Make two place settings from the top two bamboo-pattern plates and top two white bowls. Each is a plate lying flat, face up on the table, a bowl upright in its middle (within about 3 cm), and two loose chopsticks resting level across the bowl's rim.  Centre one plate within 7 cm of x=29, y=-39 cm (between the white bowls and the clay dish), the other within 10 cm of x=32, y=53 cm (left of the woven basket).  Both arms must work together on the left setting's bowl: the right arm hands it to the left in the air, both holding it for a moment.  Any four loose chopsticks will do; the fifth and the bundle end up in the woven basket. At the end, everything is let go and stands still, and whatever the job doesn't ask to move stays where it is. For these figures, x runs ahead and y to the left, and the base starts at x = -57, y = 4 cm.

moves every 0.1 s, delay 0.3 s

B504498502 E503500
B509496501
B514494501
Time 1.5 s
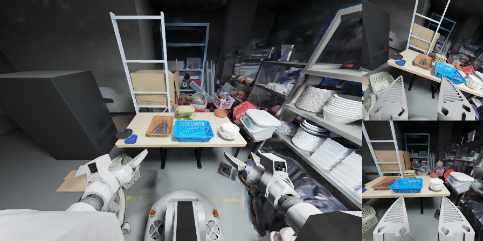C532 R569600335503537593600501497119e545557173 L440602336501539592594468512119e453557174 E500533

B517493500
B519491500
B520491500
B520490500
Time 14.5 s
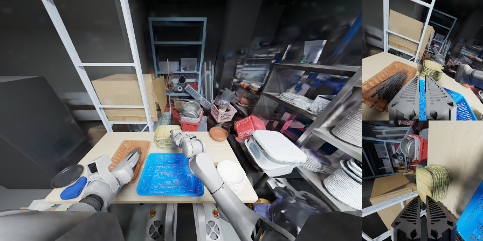C533 R482622392463547580500587450018e552604250 L442607335500539592594468513018e452561172 E500533

R501504499
R500502499
R500501498
R499501498
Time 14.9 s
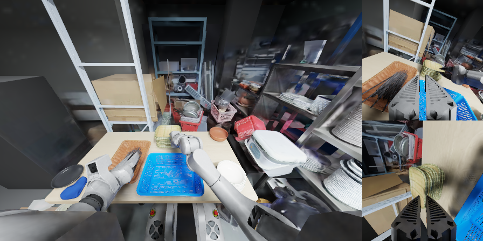C533 R480629393463554576505582443018e554604257 L442607335500539592594468513018e451561172 E500533

R499501498
hold
hold
hold
R498508506499502499500
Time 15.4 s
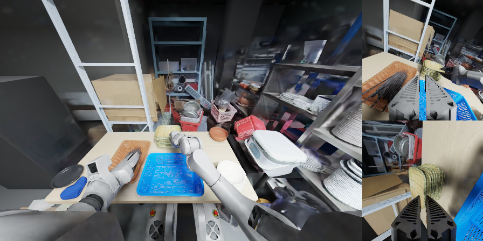C533 R480630393464555575505582443018e554604257 L442607335500539592594468513018e451561172 E500533

R496515513499504499500
R497513516500504500500
R498509514
R499507512
R500506512
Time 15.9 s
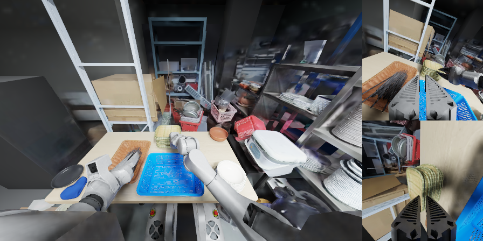C533 R479634395466556576503581442018e552603259 L442607335500539592594468513018e451561172 E500533

R500503509
R500500504
R500499502501500500482
R500499502501500500482
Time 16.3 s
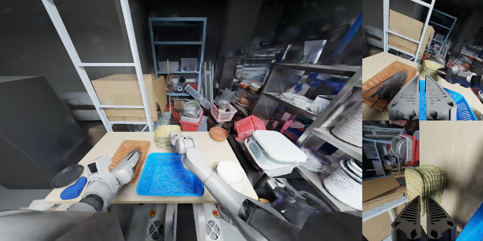C533 R479637399467556576502581442018e549602261 L442607335500539592594468513018e451561172 E500533

R500500501500500500492
R500500501500500500492
R500500501500500500492
R500490501503500500492
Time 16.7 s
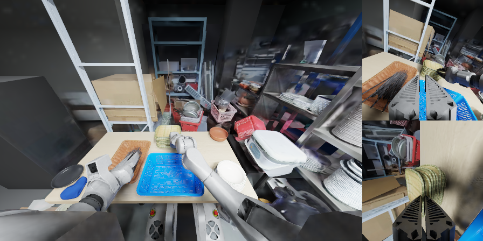C533 R479637400467555577502582442008e549602261 L442607335500539592594468513018e451561172 E500533

R500479501507500500492
R500472500509500500492
R500474498509500500493
R501484499506500500493
R501496499e506501500
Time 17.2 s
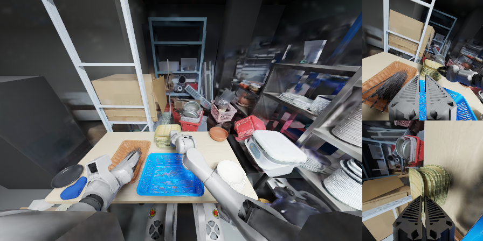C533 R479631401467551580502585447008e550603260 L442607335500539592594468513018e451561172 E500533

hold
R500497501
R500496501
R500497500
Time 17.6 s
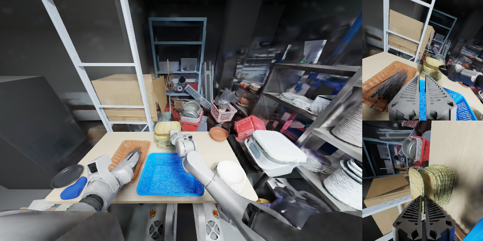C533 R479627400467546583503588453008e552603258 L442607335500539592594468513018e451561172 E500533

R500498500
hold
hold
hold
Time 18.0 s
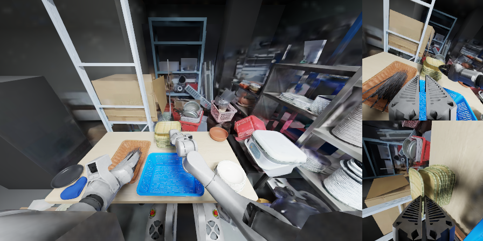C533 R479626400467545583503588453008e553603258 L442607335500539592594468513018e451561172 E500533

R514500497500498500493
R529500494500497500493
R539504492499496499493
R523507492499497499493
R524506492500497499493
R529505490499496500493
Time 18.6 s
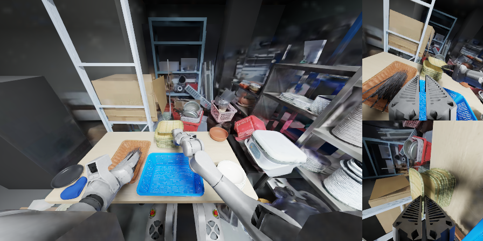C533 R486625400465544582503588453008e559604257 L442607335500539592594468513018e451561172 E500533

R539505491500496499493
R524506492500497499493
R524506491499497499493
R530504490499496500493
